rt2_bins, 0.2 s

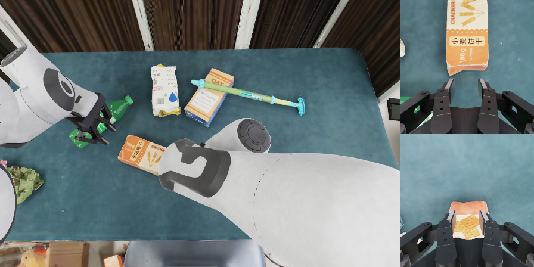R 371 -2 102, 12 33 -94, -94 35 0, 36. L 474 281 101, -12 -32 -94, -94 35 0, 36. Camera 128 -20 857, 42 2 -91, 1 -100 -2

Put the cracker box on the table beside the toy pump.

0 128 128 128 128 128 128 147 128 128 128 128 128 128 148
